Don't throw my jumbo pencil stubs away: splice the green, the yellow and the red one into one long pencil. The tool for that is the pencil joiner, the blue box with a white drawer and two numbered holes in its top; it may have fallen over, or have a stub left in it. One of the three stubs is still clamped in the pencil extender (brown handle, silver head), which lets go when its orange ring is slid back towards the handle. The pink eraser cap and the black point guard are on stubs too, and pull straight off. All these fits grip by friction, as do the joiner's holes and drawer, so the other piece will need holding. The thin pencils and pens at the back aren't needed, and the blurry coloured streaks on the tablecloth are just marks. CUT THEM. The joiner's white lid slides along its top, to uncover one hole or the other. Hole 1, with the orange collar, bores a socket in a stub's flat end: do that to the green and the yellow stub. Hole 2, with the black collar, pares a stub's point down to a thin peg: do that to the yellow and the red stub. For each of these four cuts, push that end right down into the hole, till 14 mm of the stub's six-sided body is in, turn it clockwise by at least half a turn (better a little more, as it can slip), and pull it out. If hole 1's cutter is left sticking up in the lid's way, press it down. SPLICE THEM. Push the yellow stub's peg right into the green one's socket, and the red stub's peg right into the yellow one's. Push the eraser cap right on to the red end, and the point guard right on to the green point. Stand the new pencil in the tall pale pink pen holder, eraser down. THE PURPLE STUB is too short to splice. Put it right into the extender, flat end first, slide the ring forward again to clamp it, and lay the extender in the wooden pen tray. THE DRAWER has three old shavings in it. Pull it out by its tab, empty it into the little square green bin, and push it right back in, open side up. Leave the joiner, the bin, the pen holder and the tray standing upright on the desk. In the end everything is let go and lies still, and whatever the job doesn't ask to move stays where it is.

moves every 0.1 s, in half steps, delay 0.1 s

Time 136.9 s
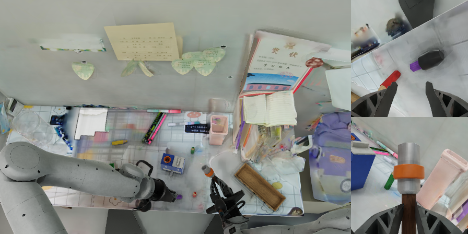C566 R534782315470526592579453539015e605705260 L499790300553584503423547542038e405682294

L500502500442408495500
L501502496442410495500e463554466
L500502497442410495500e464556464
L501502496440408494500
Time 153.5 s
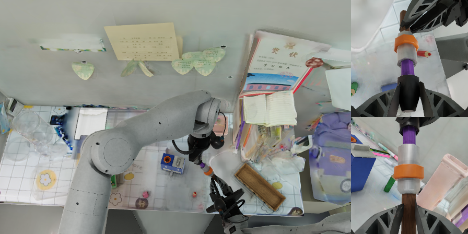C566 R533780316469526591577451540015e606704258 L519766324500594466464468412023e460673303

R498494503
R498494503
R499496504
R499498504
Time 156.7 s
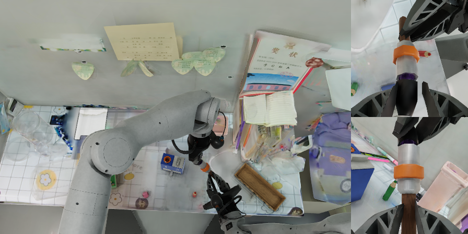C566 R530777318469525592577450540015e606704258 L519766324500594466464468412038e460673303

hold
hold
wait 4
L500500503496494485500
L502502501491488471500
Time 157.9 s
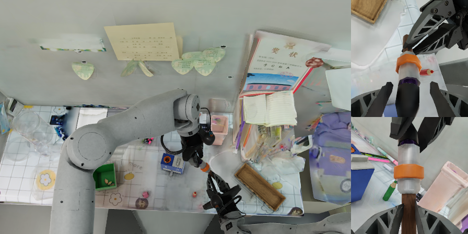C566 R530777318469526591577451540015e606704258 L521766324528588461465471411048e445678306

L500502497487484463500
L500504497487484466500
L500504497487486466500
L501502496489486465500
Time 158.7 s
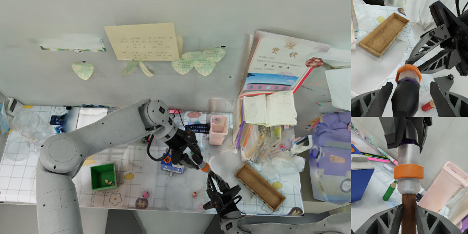C566 R530777318469526591577451540015e606704258 L523768322563565458468473409048e427691303

L511506495
L508504496
L507504497
L505504496
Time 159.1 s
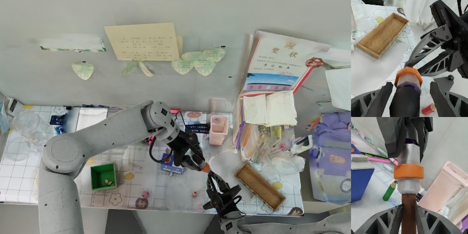C566 R530777318469526591577451540015e606704258 L524769321563565458468473409048e428692304

L505506496
L508506496
L509506494
L508506496
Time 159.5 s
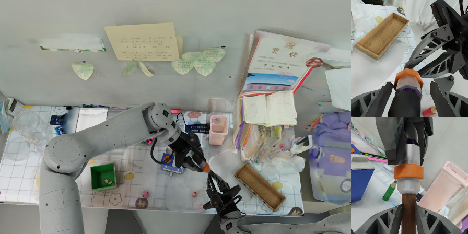C566 R530777318469526591577451540015e606704258 L525770321564565458468473409048e428692304

L505506496
L505506496
L505506496
L505506496
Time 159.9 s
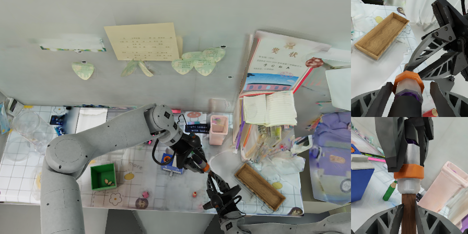C566 R530777318469526591577451540015e606704258 L527771320564565458468473409048e429693304

L504504498
hold
hold
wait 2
L500500500500500500470
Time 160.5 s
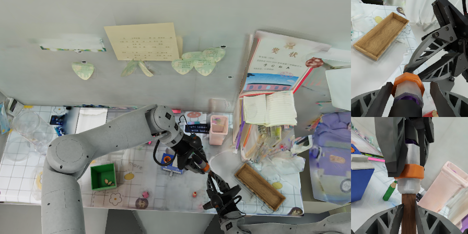C566 R530777318469526591577451540015e606704258 L527772320564565458468473409048e429693304

L500500500500500500470
L500500500500500500483
L500500500500500500485
L500500500500500500485
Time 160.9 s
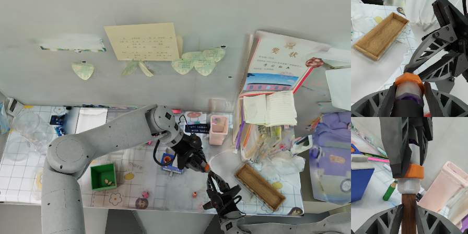C566 R530777318469526591577451540015e606704258 L527772320564565458468473409034e429693304

L500500500500500500485
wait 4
L495496504
L491490506
L487486508
L485484511
L485484511
L485486511
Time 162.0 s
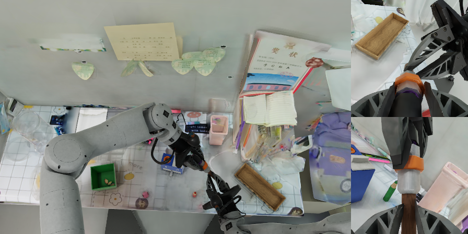C566 R530777318468525591577451540015e606704258 L525770321564565458468472409034e428692304

L490490507
L495494504
L498498503
hold
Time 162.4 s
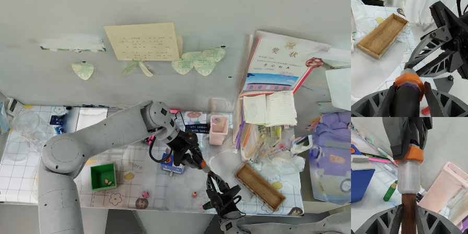C566 R530777318469526591577451540015e606704258 L524769322564565458468472409034e427691304

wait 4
L499498502502500501514
L499498502502500501511
L500498500500500500508
hold
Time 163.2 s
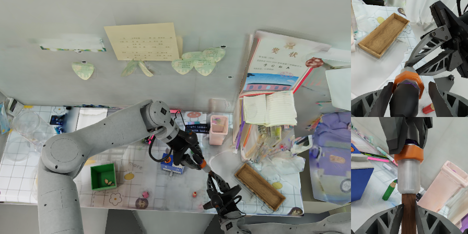C566 R531777318469526592577451540015e606704258 L524768322563565459468473409044e427691304

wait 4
L497498500497502498500
L493496503495502496500
L494496505495502496500
L495496504495502496500
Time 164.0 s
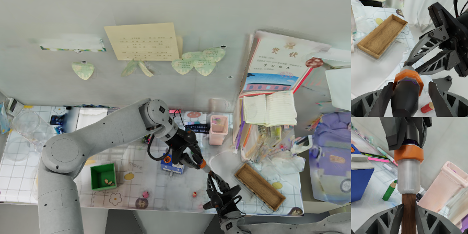C566 R530777318469526592577451540015e606704258 L522768322564563456467471410044e427692303

L496498505495502496500
L499498502495502496500
L494492505
L486486509497502498500
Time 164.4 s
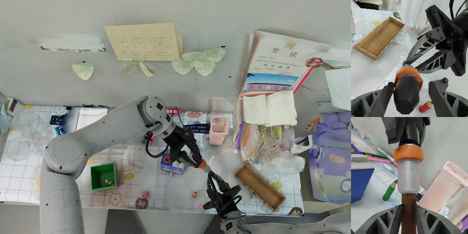C566 R530777318469526592577451540015e606704258 L521767323564561453465469412044e428693304

L489488512
L496496509
hold
hold
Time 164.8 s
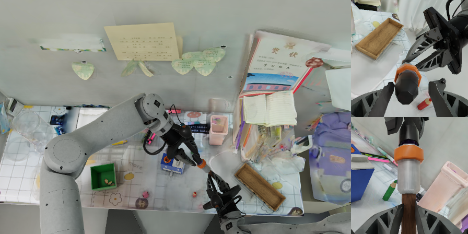C566 R530777318469526592577451540015e606704258 L519765324565559452464468412044e428693304

hold
L502498501501500498465
L502498501500500500465
L500498500500500500479
L500500500500500500488
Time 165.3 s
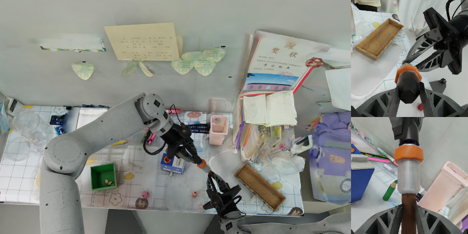C566 R530777318469526591577451540015e606704258 L520765325565559452464469412023e428693304

L500500500500500500488
L500500500500500500488
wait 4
L495492504
L489486509
L479478515
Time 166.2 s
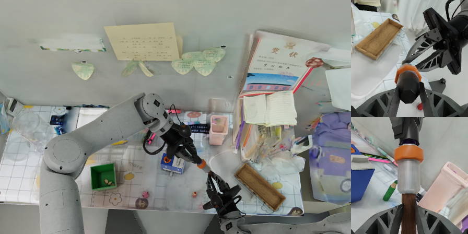C566 R530777318469525591577451540015e606704258 L519765325565559452464468412023e428692304

L474474518
L471470523
L470466525
L480478518
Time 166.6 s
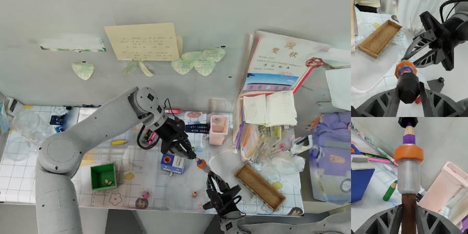C566 R530777318469526591577451540015e606704258 L514759328564559452464468413023e426690303

L493492510
hold
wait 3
R511504498496498499490 L502500504505502504490
R522506496490496500490 L503502507511504508490
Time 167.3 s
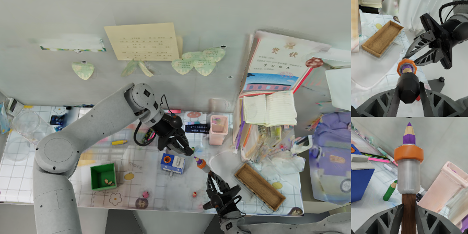C566 R530777318468526591577451541015e607703257 L512758330565560452464469412023e425688303

R531506498488498499490 L503504510515504511490
R530504497488500499490 L503506507512504511490
R520502497492500501490 L502506504509504509490
R520502497492498501490 L502506504511504508490
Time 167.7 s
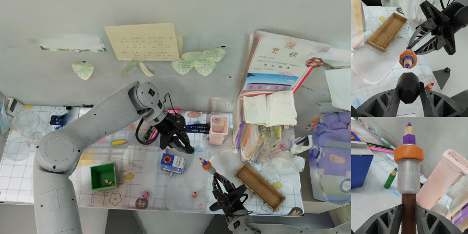C566 R536779317467534588576454546015e610698251 L513758332560567456464474411023e426685304

R525504496490498500490 L501508508512506511490
R531504498490500500490 L501506508512506511490
R527504497489500502490 L503508510513506512490
R524504498490498500490 L500508507512504511490
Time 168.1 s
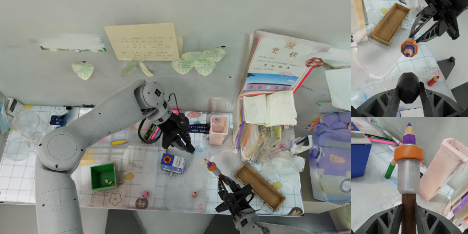C566 R541781316466541585575458551015e613694244 L513759333554574460462479410023e429683304

R527504497490498500490 L504508505510506510490
R530504497488500499490 L500512507512506511490
R531504498488500499490 L501512508512506511490
R527502500490498500490 L501512508512506511490
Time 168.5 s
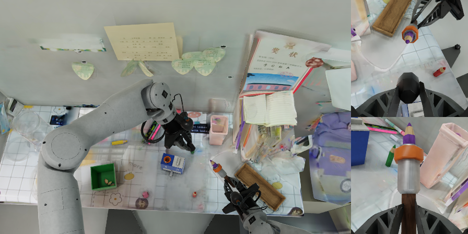C566 R546783314465549580574463556015e614691236 L514761335547581464460483410023e432680305

R523502502493500500490 L503510507509504509490
R524502500493500500490 L500510507510504510490
R526504499491498499490 L500514510512504511490
R532504501490500497490 L501514508513506512490
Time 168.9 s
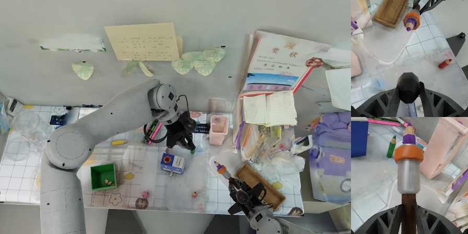C566 R550784313463554575573467559015e615689230 L514763337541586469459487410023e435679305

R529504501488500499490 L501516508513508512490
R529504501490500500490 L501516508512508511490
R532504501491500499490 L503516510511506513490
R533504499490500497490 L502516511511504513490
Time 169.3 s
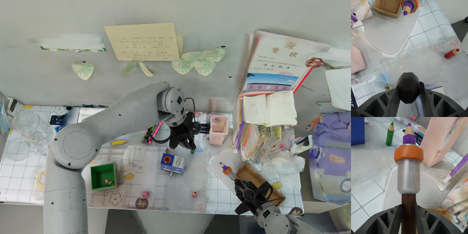C566 R556786312463561570573472563015e614687224 L514766338533591475455491411023e439677305

R530504499488500499490 L502516511513506512490
R520500502493500500490 L500512507509504509490
R523502502494500498490 L501512506509504509490
R526504499491498499490 L499518509511506513490
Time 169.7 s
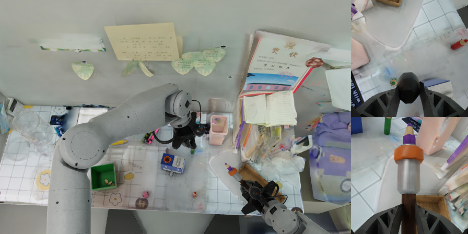C566 R561787311463567565572476565015e614687220 L515769340526595480453494412023e443676306

R530506499488498499490 L500520510512508514490
R530504499490500497490 L502518511512506511490
R532504501491500499490 L501520513512506511490
R530504499490500500490 L501522513512506514490
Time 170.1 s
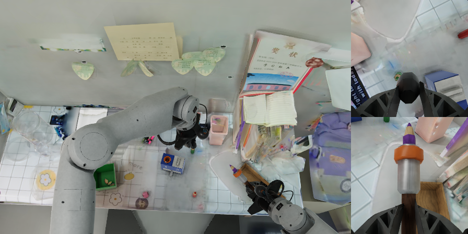C566 R566789310463572558571481568015e614687219 L515772342517598487449497414023e448676305

R533506499490500497490 L502524511511508515490
R530506499490500497490 L503526510511508515490
R524504500491500499490 L501522506509506511490
R522502501491500499490 L499522504507504507490
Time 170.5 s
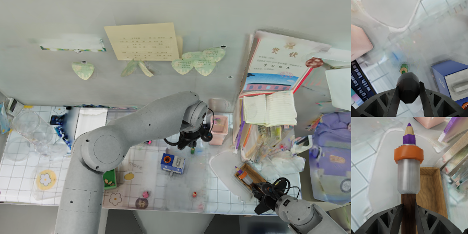C566 R572791309463577552571487570015e614686218 L516776344508600494445499416023e454677305

R523502499491498499490 L497520508507504507490
R523502502491498499490 L498522506506504509490
R522504501493500500490 L502520504506504509490
R518502503494500498490 L500518503506504509490
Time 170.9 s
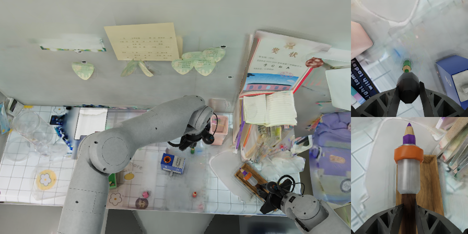C566 R576792308464581546570491571015e614686219 L516780346502600498443500418023e458678304

R517504500494498498490 L500516503505502506490
R513502502496498499490 L498514503504502505490
R508500503 L498510503
R506500502497500500490 L497510500
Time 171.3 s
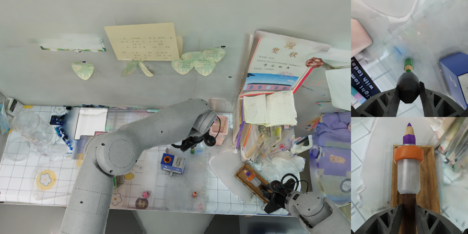C566 R579793307464583543570494571015e614687220 L516782346499600501442500419023e461679304

R507500500496500499490 L497512500
R510500503496500499490 L497514500
R508500503 L499512502502502501490
R510500503497498500490 L500512500
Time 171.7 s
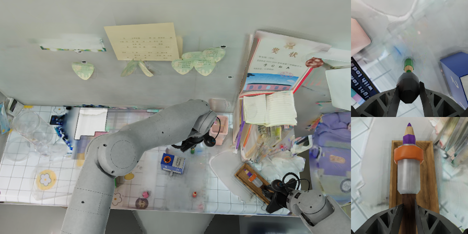C566 R581794307464584540570496571015e614687220 L516784346498600501441500419023e461680304

R507500500496498499490 L498510499
R508500503 L497510500500500503490
R508500503497500498490 L497512500e497518500
R508502503 L498512499e496518502
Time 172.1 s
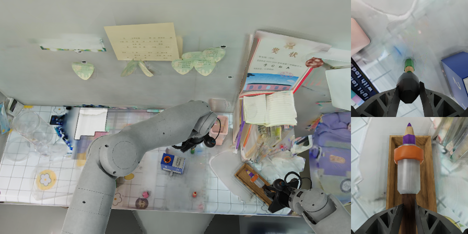C566 R583794307464586537570498572015e614687221 L516785347497600502441500419023e462681304

R508500503497498500490 L501512496
R507500500 L499510502502500501490
R508500503497500500490 L498510503
R506500502496500499490 L499510502
